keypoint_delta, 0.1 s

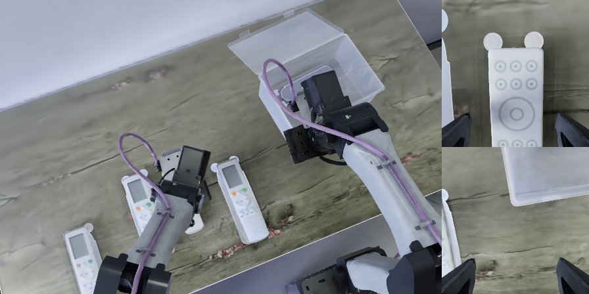R 182 879 304, -7 97 23, 95 0 32, 64. L -93 1010 227, -14 95 28, 93 3 36, 65. Camera 1047, 0 95 32, 100 0 0

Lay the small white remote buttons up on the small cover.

R500500500496500499504500501 L500443502502496506502499506
